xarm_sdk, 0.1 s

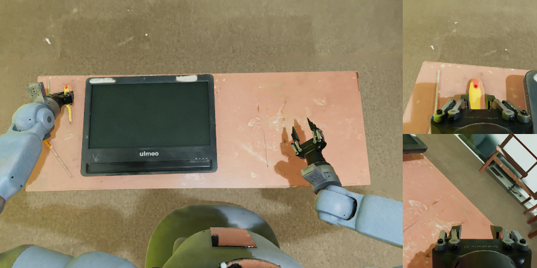R 436 -253 120, 87 11 -48, 41 -69 60, 53. L 556 564 19, 58 9 -81, 15 -99 0, 28. Camera 163 60 1095, 23 1 -97, 4 -100 0
right.set_servo_cartesian([436.5, -253.4, 119.6, 128.5, -40.0, 70.0])
right.set_gripper_position(438)
left.set_servo_cartesian([555.5, 564.1, 19.0, 179.9, -36.1, 8.7])
left.set_gripper_position(228)

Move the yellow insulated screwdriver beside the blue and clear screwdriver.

right.set_servo_cartesian([436.5, -253.3, 119.6, 128.5, -40.1, 70.0])
right.set_gripper_position(442)
left.set_servo_cartesian([554.8, 564.1, 17.3, 179.9, -36.0, 8.7])
left.set_gripper_position(379)
